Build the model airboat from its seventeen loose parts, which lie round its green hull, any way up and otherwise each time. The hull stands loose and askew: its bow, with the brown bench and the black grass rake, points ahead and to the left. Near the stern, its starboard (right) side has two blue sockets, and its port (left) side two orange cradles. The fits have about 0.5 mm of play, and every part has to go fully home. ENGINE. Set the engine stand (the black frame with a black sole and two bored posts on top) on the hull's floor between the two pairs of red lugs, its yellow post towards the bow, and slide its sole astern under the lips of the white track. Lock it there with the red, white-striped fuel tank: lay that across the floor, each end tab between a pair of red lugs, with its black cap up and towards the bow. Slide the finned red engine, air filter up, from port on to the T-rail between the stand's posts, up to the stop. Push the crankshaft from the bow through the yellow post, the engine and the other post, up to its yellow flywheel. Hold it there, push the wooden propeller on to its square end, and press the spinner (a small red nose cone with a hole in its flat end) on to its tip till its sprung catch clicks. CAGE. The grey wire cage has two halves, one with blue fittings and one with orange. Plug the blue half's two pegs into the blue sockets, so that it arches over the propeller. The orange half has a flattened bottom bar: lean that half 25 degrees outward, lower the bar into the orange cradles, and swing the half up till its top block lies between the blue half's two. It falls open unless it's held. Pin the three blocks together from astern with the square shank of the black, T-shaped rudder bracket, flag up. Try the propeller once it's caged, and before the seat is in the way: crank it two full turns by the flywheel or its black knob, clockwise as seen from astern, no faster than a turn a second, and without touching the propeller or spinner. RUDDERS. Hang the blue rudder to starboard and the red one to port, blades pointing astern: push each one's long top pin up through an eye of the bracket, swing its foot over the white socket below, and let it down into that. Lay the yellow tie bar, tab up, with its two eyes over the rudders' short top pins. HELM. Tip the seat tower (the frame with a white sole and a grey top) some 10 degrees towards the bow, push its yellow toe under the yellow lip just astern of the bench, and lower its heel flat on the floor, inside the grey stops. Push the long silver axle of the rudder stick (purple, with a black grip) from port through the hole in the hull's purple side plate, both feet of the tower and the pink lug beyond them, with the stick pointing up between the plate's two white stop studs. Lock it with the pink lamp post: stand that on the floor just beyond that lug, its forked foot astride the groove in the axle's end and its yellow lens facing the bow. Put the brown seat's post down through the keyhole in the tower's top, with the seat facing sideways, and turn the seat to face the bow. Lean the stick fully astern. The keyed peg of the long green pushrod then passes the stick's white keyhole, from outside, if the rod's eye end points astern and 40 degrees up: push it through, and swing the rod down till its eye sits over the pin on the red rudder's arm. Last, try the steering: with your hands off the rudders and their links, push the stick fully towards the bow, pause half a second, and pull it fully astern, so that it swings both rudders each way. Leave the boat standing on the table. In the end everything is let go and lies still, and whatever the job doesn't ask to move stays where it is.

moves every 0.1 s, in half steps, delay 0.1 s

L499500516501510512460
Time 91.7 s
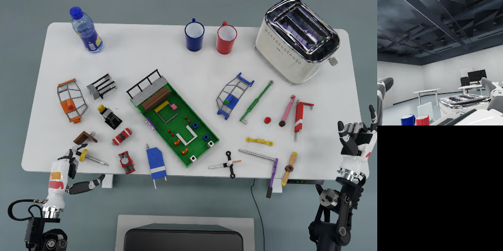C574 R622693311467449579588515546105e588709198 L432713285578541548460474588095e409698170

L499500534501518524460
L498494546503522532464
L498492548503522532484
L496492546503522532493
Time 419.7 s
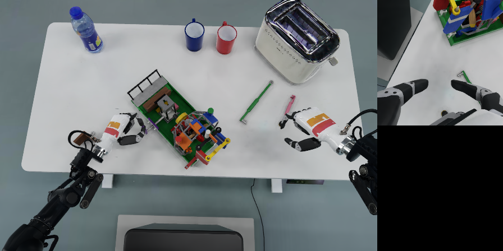C574 R572700301447585499466480592028e614632218 L467736318587548510500479598005e401698229

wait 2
L502500502
L504500504
L506500506
L506500506
L508500508
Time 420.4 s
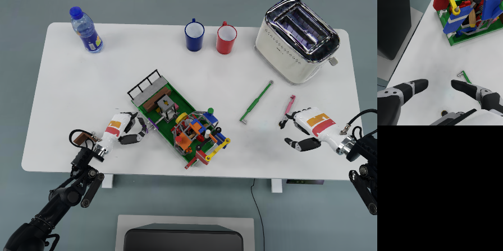C574 R572700301447585499466480592028e614632218 L468736319587547510500479598005e402698230

L508500508
L510500510
L510500510
L506500506
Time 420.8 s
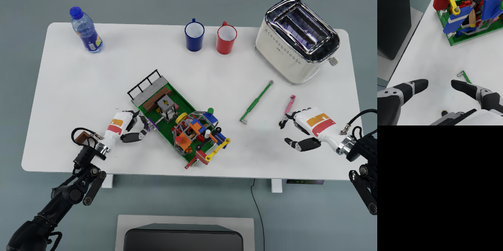C574 R572700301447585499466480592028e614632218 L469736321587547510500479598005e403698231

L506500506
L508500508
L506500506
L506500504
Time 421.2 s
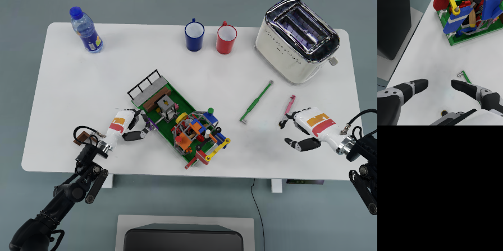C574 R572700301447585499466480592028e614632218 L470736322587547510500479598005e404699232

L506500506
L508500506
L506500506
L506500504
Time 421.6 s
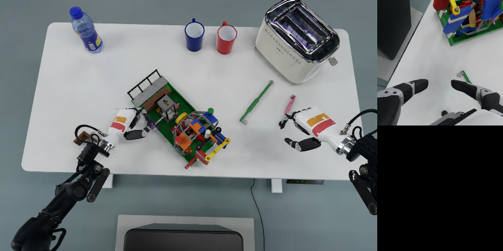C574 R572700301447585499466480592028e614632218 L472737323587547510500479598005e405699233

L506500504
L504500504
hold
hold
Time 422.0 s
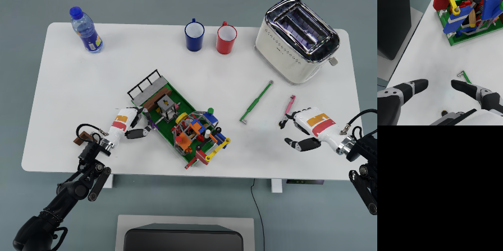C574 R572700301447585499466480592028e614632218 L472737323587547510500479598005e406699234

hold
L506500494510500510499
L511502487523500521499
L511502485525500523499
L509504486525500523499
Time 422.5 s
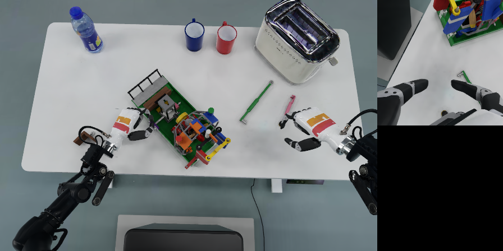C574 R572700301447585499466480592028e614632218 L474736322581556517504467594005e406699233

L509504486523500521499
L507504488519500517499
L506504490517500513499e507516484
L506506490517500513499e511520479
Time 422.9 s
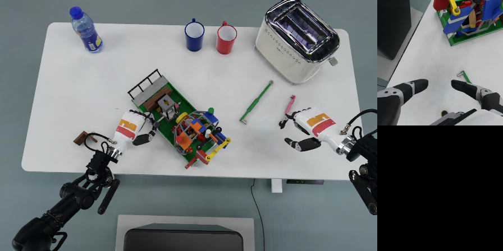C574 R572700301447585499466480592028e614632218 L476737319573564525510453588005e406700232

L508508490515498513499
L508508490515498513499
L504504494510500508499
L500502496e507514484
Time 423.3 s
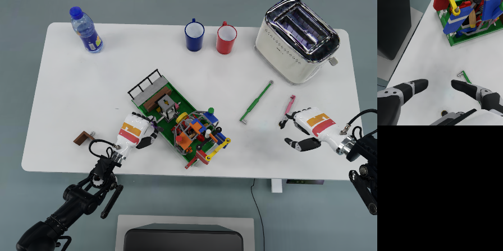C574 R572700301447585499466480592028e614632218 L477738318567567532514446583005e407702230

Le507512484
L500504496
hold
hold
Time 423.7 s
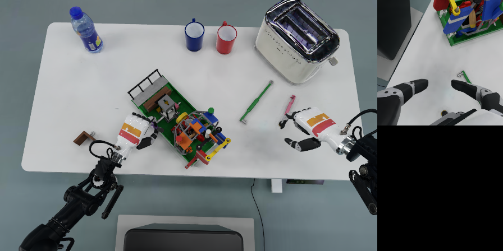C574 R572700301447585499466480592029e614632218 L477738318567567533514445583005e408704228

hold
hold
L500500498500500500525
L500500500500500500525
L500500500500500500515
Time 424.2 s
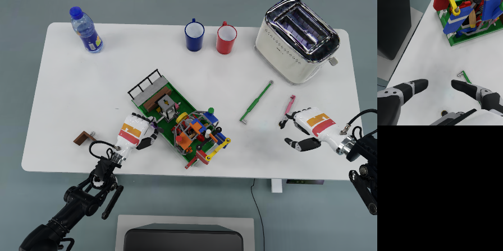C574 R572700301447585499466480592029e614632218 L477738318567567533514445583013e408704228

hold
hold
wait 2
R509522516505494486496 L492490492
R517542533509490472500 L485482483
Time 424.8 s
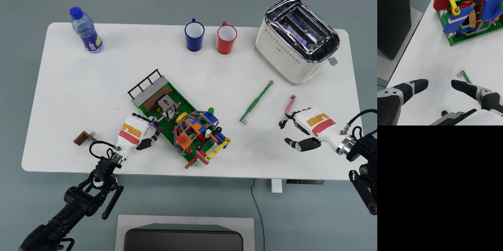C574 R573701302450587500464479591029e613632221 L478737317567566533514445583020e407703227

R522552539508488464500 L475478477
R522554541508488464500 L469478475e472496463
R520548535507490468500 L455468482494502504500e460482466
R517544529507492472500 L447466480486506509500
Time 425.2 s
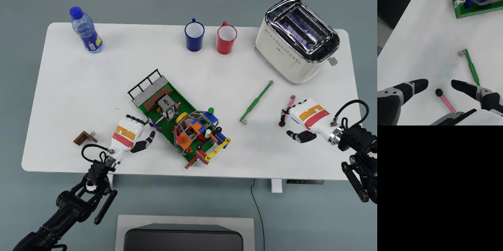C574 R577711310473596503453484587029e609632229 L473732313567567531515447583020e401700223

R513536525507492476500 L443460488490508510500
R513536525505492476500 L442458491492508510500
R515536527505492476500e487518527 L440456491490508508500
R515534525505494476500e487518525 L438456493490508510500
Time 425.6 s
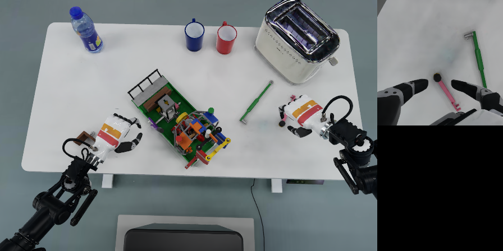C574 R581719315490599506445489583029e605634236 L462723311566572521522455586020e392691220

R513536525507494478500 L438456493490508510500
R513536527507492476500 L438452493490508510500
R515538525505492476500 L440452493492506510500
R513536527505492476500 L440452495493506512500
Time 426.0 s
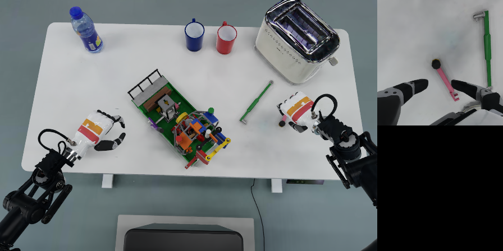C574 R583725320505599511441494580029e602638241 L452716309563577513528462588020e385681219

R513536527505492474500 L440454493490508510500
R513536525505492476500 L440452495492508510500e482448491
R513536525507492476500 L438454497490506510500
R515538525507492476500 L440454493488506511500
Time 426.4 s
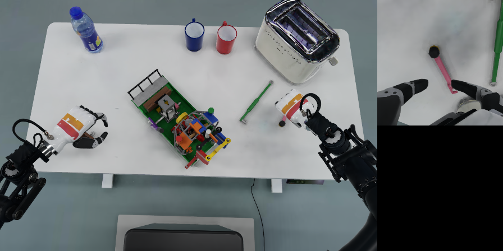C574 R586731326522596516436502577028e597641247 L441707307559581503535470589020e380670217

R513536525505492476500 L440452495490506510500
R515540527507492474500 L462468502498504506500
R513538527507492474500 L484486505
R511536522505492478500 L498496502
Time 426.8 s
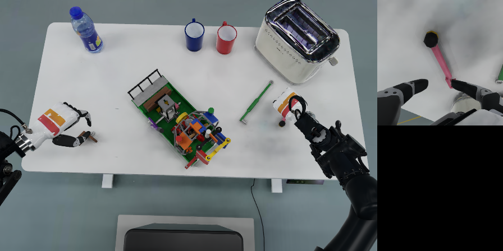C574 R590740332539589523433511573028e591648252 L433700306555583497540477589020e379663217

R507520514501496488500
R504518510502496490500
R507516512503496488500
R506518510501496488500
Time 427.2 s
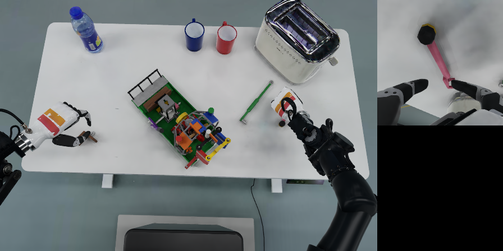C574 R592744335547585526432515572028e588653255 L433700306555583497540477589020e379663217

R504514510502498490500
R504512508502498492500
R502512506502498494500
R504510508502498494500
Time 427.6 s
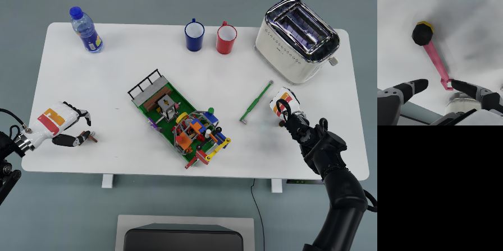C574 R592746337551582527432518571028e586656256 L433700306555583497540477589020e379663217

R504510508502496494500
R504510506502496494500
R502506502
hold
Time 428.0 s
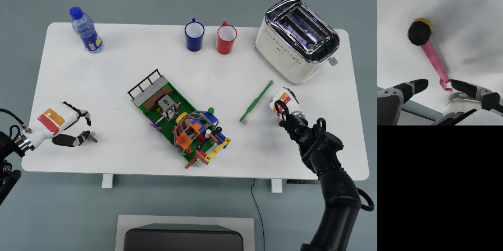C574 R593748338553579529432520570028e584658256 L433700306555583497540477589020e379663217

hold
hold
R506512506
R514526509502500498500
R516532507
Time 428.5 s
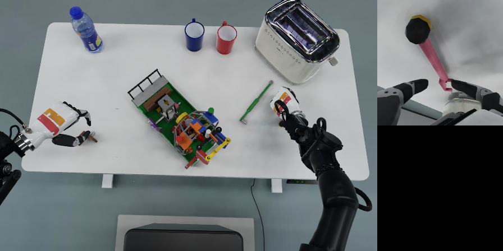C574 R595749339554578530432520570028e584662256 L433700306555583497540477589020e379663217

R514530505
R508518504
R504512502
R500506502
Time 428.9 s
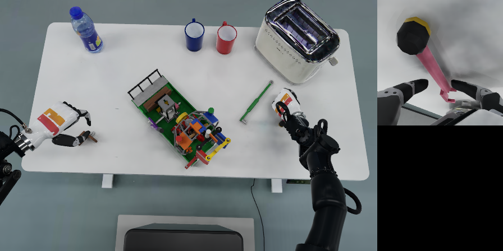C574 R597753340555578530432521570028e583668255 L433700306555583497540477589020e379663217

R500504500
R498504500500502502474
R498502500500502502474
R498502500498500502494
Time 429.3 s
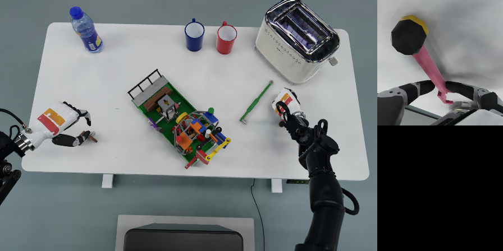C574 R598754340554578530432520571012e582670255 L433700306555583497540477589020e379663217

R500502500498500500494
R500500500500500500494
R500488498
R500474498
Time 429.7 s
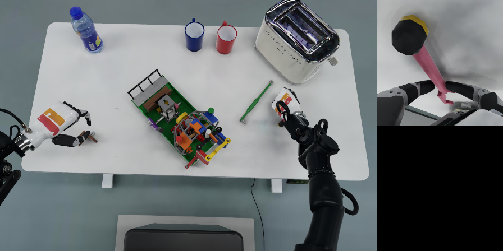C574 R597754340554579530432520570012e582669255 L433700306555583497540477589020e379663217

R502454502
R502444506
R502462506
R502484504
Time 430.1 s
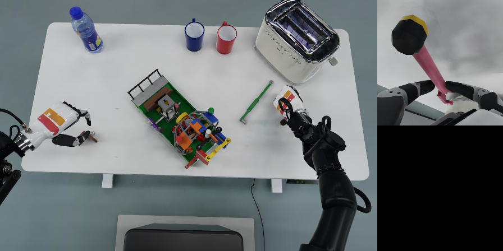C574 R597745340553579530432520570012e585661256 L433700306555583497540477589020e379663217

R504498500
R504498502
R504496502
R504496502
hold
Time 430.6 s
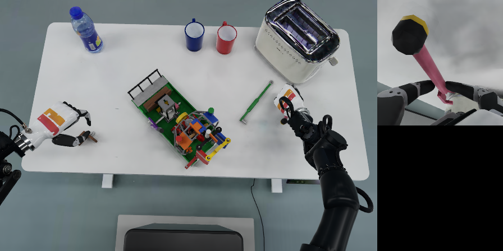C574 R597745340554579530432520570012e585659256 L433700306555583497540477589020e379662217

hold
hold
R486486499504504510493 L514474503500502506514
R472474495507506522493 L530448509501504512514
R468470495507508526493 L536436510505504512508
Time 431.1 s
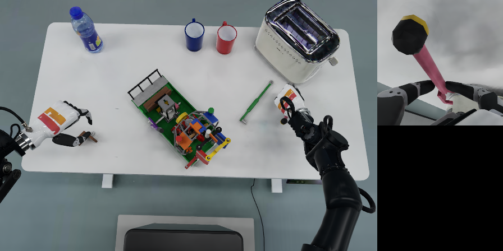C574 R595743340549582530432514572012e586657255 L435696307551586496542479589030e379661218

R470468497507508526493 L539434512507504512500
R466468495507508526493 L541434512505506512500
R468468497507508524493 L543432512505506512500
R466468495507506526493 L549436514505506514500
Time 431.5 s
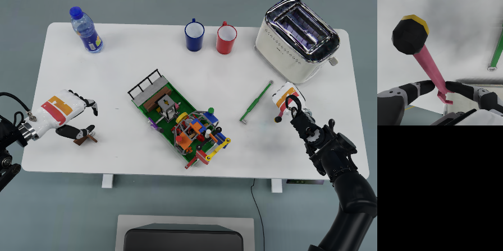C574 R589737339536588532435500576012e590651253 L442684309543590497545482587031e380659224

R466466495507506528493 L557442516505508516500
R470470495507508524493 L559442515507508514500
R468470497507508524493 L563444515507510514500
R464468496507508526493 L567450517505510518500
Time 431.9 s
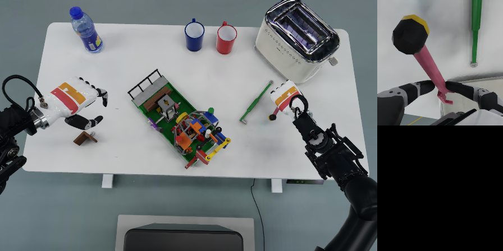C574 R583732338524591534439487578012e594648251 L450676312533594496550486586031e384659233

R468468497505508526493 L569452517507510516500
R466472495505508526493e523500481 L573454517507510518500e545460562
R464472496505508526493e525502481 L573460517505510520500e553448562
R468476491503508526493 L569446519509510518500
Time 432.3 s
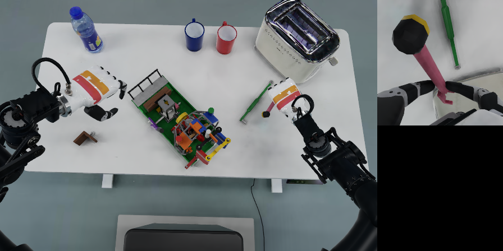C574 R575725337508592538448472581012e597646248 L463669315517598496556493582031e394653248

R470476493503510526493 L571452519509510518500
R466476493503510526493 L575460517505510522500
R466478493501508524493 L573462513505510520500e568430535
R466480493501508526493 L575456515507510520500
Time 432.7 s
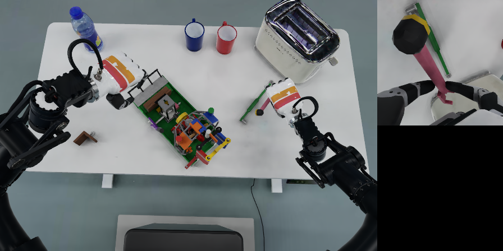C574 R569720336494592539459462583012e600646245 L475663319502600498561500579031e407643257

R464478494501510526493e515514487 L577458517507510520500
R466482493499510524493e515516487 L577464513507510520500
R466482493497510526493 L577480513507510522500
R466482493497510528493 L581494514505510524500
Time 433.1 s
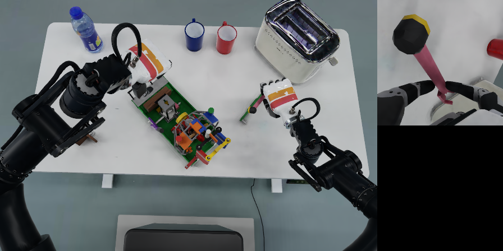C574 R563716335482590540471457585012e602648243 L486658323489599502564505577031e420632261

R466482493499508524493 L579502511503510522500e596454500
R466484493499508524493 L574516509505510520500e592464496
R464482494497510526493 L573522511507510518500
R466482493495510524493e510520492 L568534509503510518500
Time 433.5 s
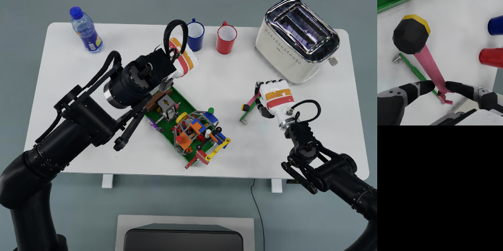C574 R556712334468586540487454588012e603649243 L500662327473596506566514574031e438625261

R458478492493510528493e510524492 L544522502501506512500
R452476490491512534493 L522508495
R445474488490512536493 L506502498
R441472489489512534493 Le504482490
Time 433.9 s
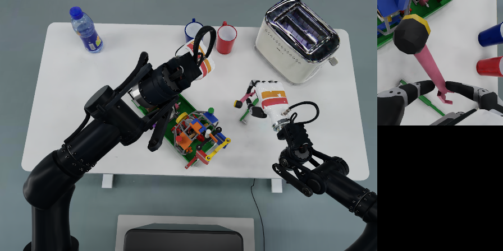C574 R548707333455580539502457590012e604652242 L506664328469595507567517572031e447625261

R442472491487512535493 Le503480488
R442472491485512535493 L504490500
R442470491483510533493e490518508
R441470489481510533493e488516511 L498506498
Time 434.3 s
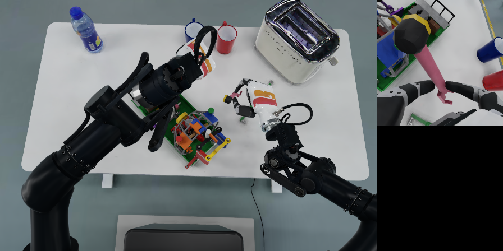C574 R536701331438570537521470593012e602654244 L506664328468595508568517572031e448623260

R441474489479510533493 L500504498
R441476489479510531493 L500502500
R440474491479508531494 Le504482490
R440476491477506529494 Le505480488
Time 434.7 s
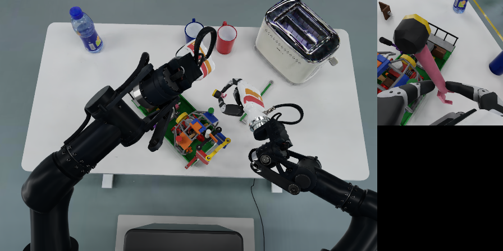C574 R525696329426560531533491594012e598655247 L505666327468595506567518572031e448622260

R440480491473506527494 L502492500
R442480493473508527494e469482525
R442484493473506525494e467476523
R444484494473504523494
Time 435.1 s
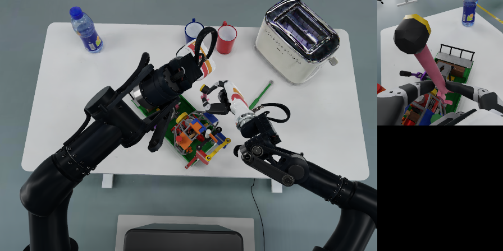C574 R515694327418551525537514592012e594655251 L506664327468594507568517572031e448621259

R466490495485502513494
R470492495487502513494
R466494495481504515494e477478513 Le506486490
R464494496481502515494e475472513 Le508486490
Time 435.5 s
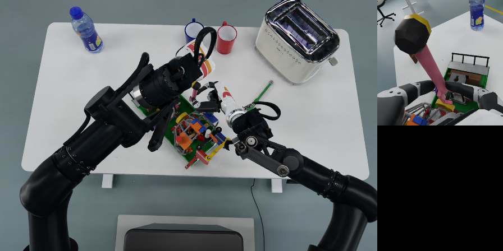C574 R508692326413544520537532587012e589653254 L505665327468595507567518572031e448620259

R480492501492500506494 L504492500
R484494499492500506494
R482498497490502506494
R480496497490502506494e484476507
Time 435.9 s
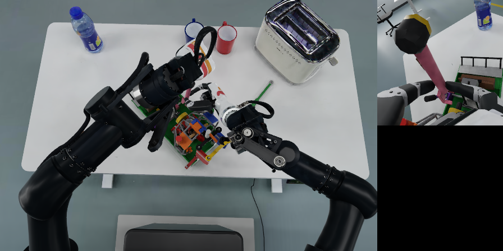C574 R503692326410541518535541584012e586650255 L506664327468594507567517572031e449619258

R484496497492502506494e486470505
R488494501496500504494
R486494499494500504494
R486498497492500506494
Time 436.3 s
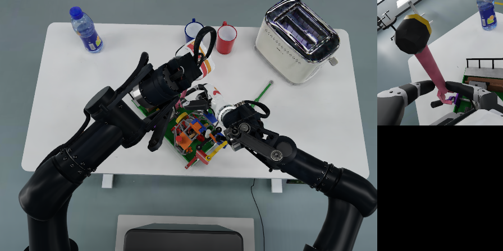C574 R500691325409538516534548581012e584646256 L506664327468594507567517572031e449619257

R488496497494500506494e488476503 Le506490492
R494500498e490476500 Le506490492
R500496502 L504494498
R498498502
